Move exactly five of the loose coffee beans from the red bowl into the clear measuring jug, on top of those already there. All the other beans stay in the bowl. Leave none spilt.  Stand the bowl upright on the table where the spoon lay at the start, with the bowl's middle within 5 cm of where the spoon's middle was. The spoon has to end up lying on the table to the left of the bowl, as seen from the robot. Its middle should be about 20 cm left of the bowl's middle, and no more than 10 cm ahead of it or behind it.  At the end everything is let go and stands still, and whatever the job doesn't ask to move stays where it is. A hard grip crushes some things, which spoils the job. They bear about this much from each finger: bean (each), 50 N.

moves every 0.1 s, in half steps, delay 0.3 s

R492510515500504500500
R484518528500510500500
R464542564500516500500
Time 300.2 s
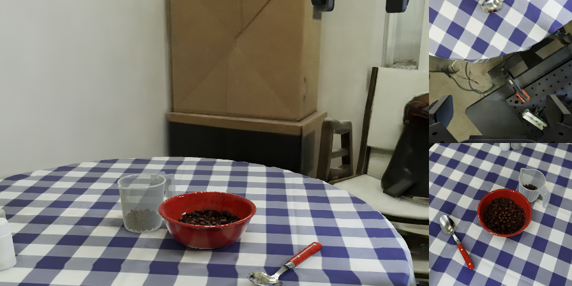C513 R540493378501600497590500544085

R451560588500520500500
R437576610500522500500
R435578612500524498500
R435578616500526498500
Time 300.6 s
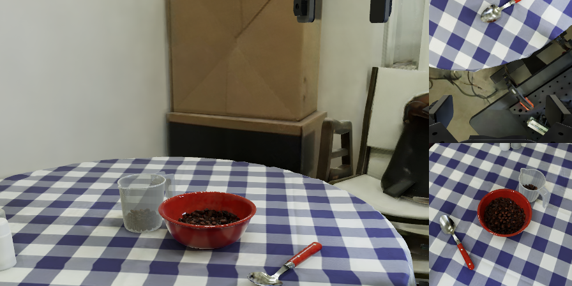C513 R536497386500600498592501538085

R435578616500528498500
R437578616500530500500
R435580616502530500500
R437578616502528500500
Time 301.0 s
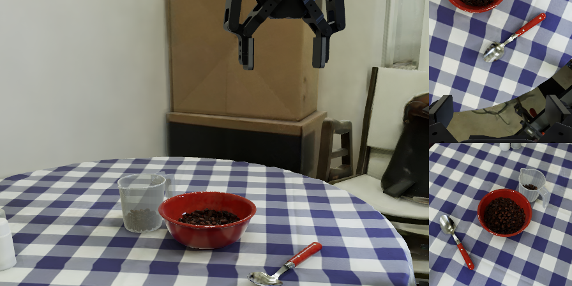C513 R524511407500600498597500524085

R435578616500526500500
R445570603500524500500
R450562590500522500500
R467542560500518498500
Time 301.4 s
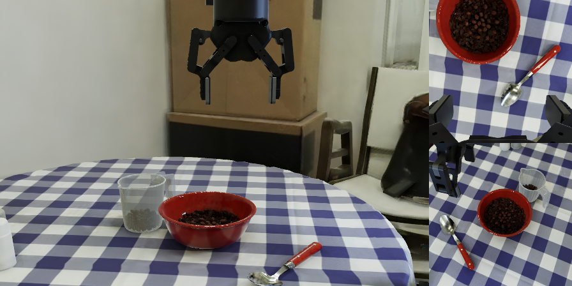C513 R511525428500600500600500506085

R478530541500516498500
R493514517500510498500
R499508506
hold
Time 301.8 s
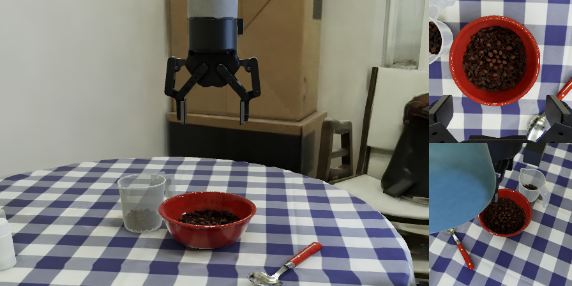C513 R503534443500600500600500492085

hold
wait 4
R501516496500504500460
R499528492500508500460
R494556483500514500460
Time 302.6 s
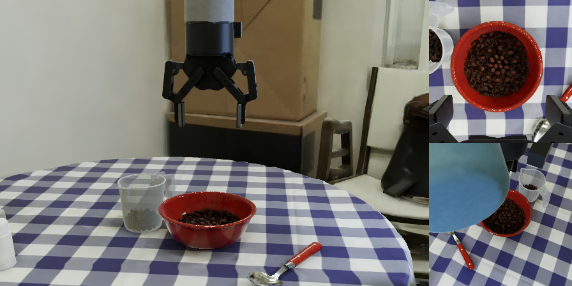C513 R502535445500600500599500489085

R491574476498516500460
R490592472498518500460
R490592472500520500472
R490586472500520500487
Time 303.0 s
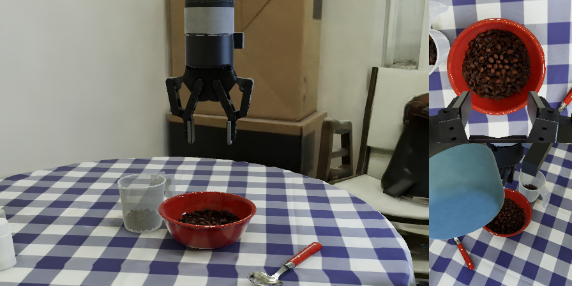C513 R502542443500600500599500483047

R490578474500518500500
R493558481498514500500
R494540485500512500500
R495518491500508500500
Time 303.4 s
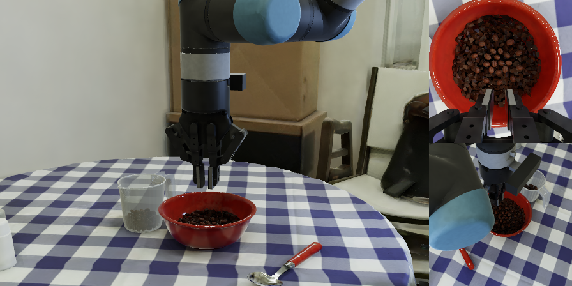C513 R500557439500600500596500471013

R497510493
R499504496
R499502496
R497502495
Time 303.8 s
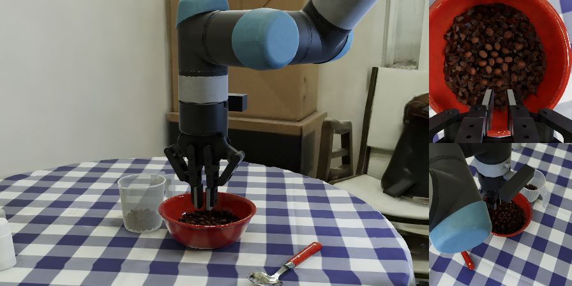C513 R500564437500600500593500464013

R499502496
hold
hold
hold
hold
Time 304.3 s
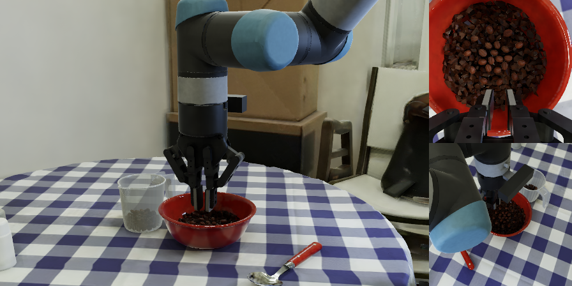C513 R499564437500600500593500464013

R500516502
R499534504
R501552504
R502558502
R504548503
R502534502
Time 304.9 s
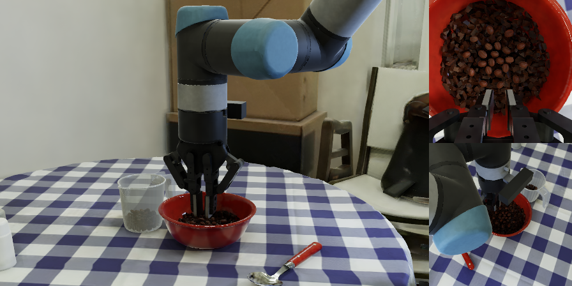C513 R499568437500600500593500464013

R502516500
R502508500
hold
hold
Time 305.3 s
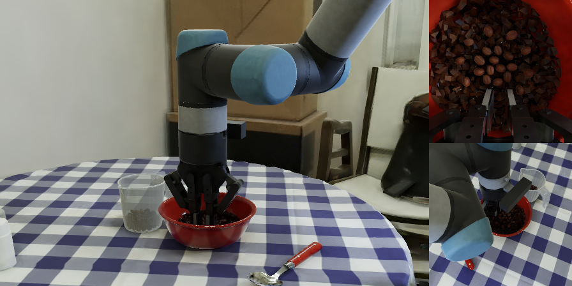C513 R499575437500600500593500464013

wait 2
R502502500500500500487
R502502500500500500487
R502502500500500500488
R502502500500500500493
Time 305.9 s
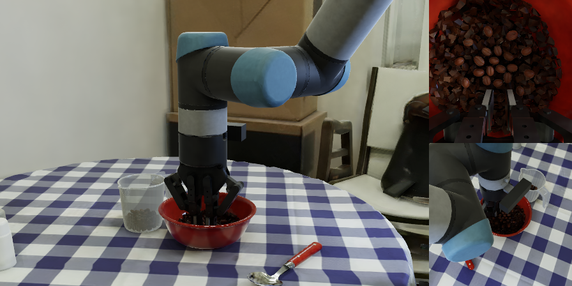C513 R499576437500600500593500464012

R502500500500500500493
R500500500500500500493
hold
R500484500
R498468502
R488430510
R477402519
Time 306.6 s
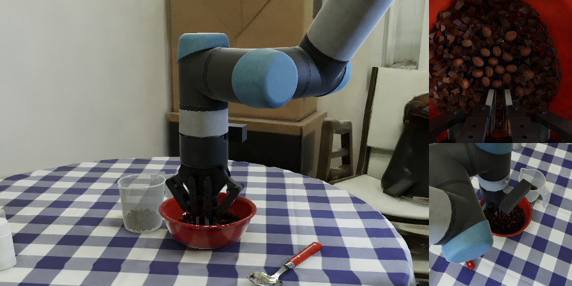C513 R500576437500600500593500464007

R452394537
R434408549
R409440568
R398464576
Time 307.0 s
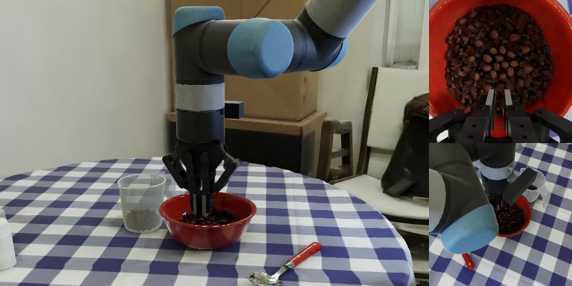C513 R498565439501600499593499464007

R403488571
R417494559
R444498536
R460498524
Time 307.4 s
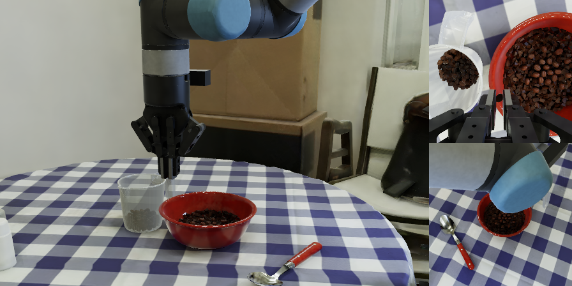C513 R482555451500600500593500464007

R480498509
R488498502
R494498497
R494498497
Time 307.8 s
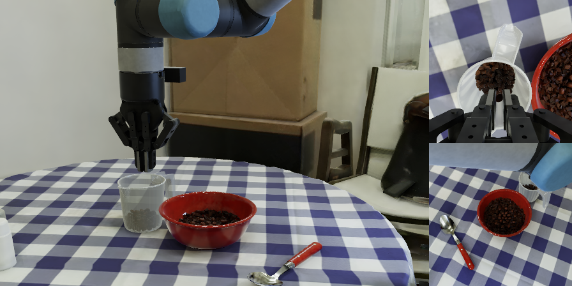C513 R473555459500600500593500464007

R496498497
R496498499
hold
hold
hold
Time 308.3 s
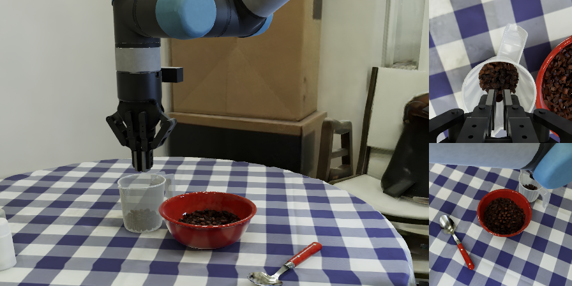C513 R472555459500600500593500464007

hold
R498514498
R497530493
R495558493
R497576493
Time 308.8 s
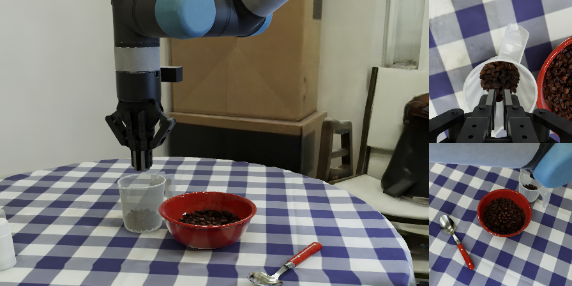C513 R472555459500600500593500464007

R499568496
R501548496
R502522498
R502512498
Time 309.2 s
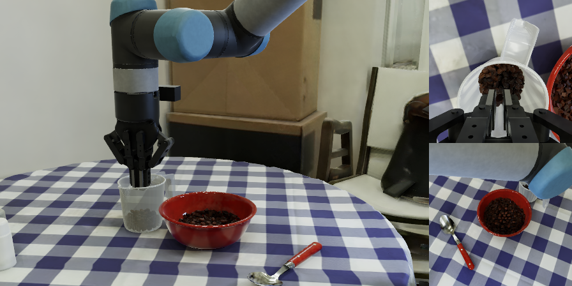C513 R471565458500600500593500464007

R502504498
hold
hold
hold
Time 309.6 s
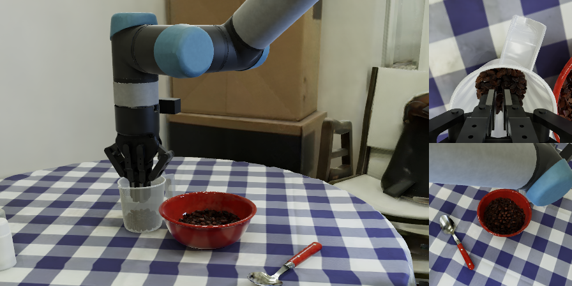C513 R471569458500600500593500464007

hold
R500500500500500500514
R500500500500500500506
R500484500500500500506
R500468500
R502432500500502500500
R502406502500504502500
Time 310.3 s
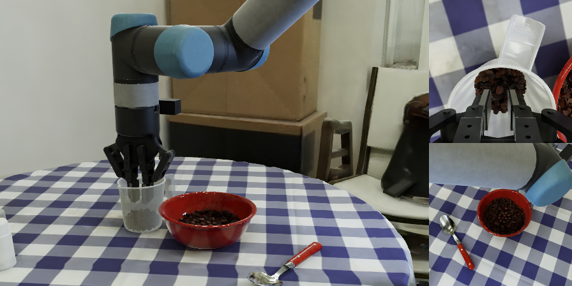C513 R471569457500600500593500464015

R520408499500516502500
R539428496502528502500
R579464487502540500500
R604488481502544500500
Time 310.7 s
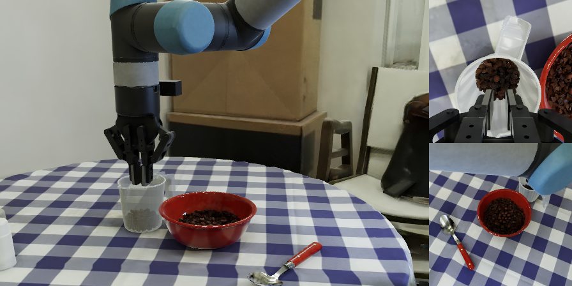C513 R472558457501600499593499462013

R625512478500546500500
R627520476502546502500
R606532481502540502500
R581540486502534500500
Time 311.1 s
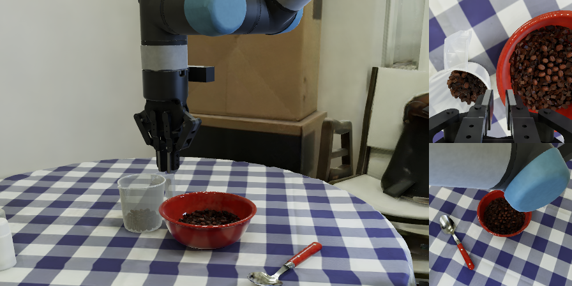C513 R487554453501600499581499441013

R541536496500520500500
R520528501502510500500
R503512505
R504504503
